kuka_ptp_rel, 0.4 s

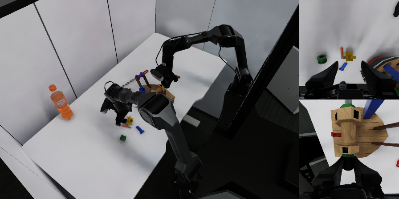R joints 35 118 -93 8 70 -44, 323 -50 116, -9 15 -98, 96 -24 -12, 25. L joints -9 118 -86 -12 63 -21, 389 208 71, -6 -19 -98, 32 -93 16, 67. Camera -38 620 937, 36 -51 -78, -82 -57 0

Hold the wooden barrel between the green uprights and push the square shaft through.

R: PTP_REL {A1 0.18, A2 0.15, A3 -0.17, A4 -0.09, A5 0.01, A6 0.20}
R: GRIP(14.1)
L: PTP_REL {A1 0.05, A2 -0.03, A3 -0.06, A4 0.08, A5 -0.04, A6 0.22}
L: GRIP(67.7)
